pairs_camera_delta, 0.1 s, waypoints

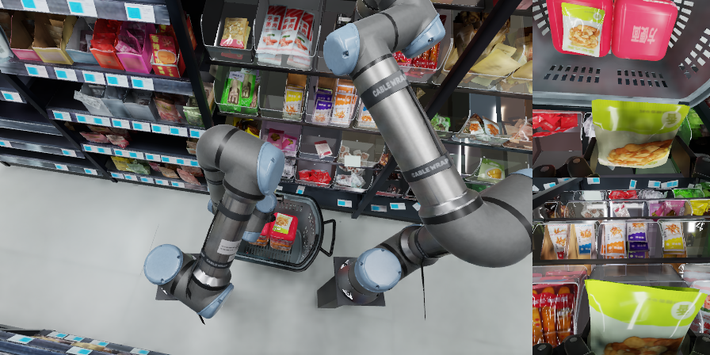R 252 -382 816, 9 -2 100, -99 -15 9, 77. L 4 81 1324, 1 -1 100, -100 -10 1, 75. Camera 1775, -1 -47 -88

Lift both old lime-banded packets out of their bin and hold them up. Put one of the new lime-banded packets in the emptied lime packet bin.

R: position x=+30 y=+34 z=-64 rotation rx=+0.8 ry=-0.1 rz=+0.0 grip=-1 | L: position x=+29 y=-42 z=-58 rotation rx=+0.1 ry=-1.3 rz=-0.8 grip=-1
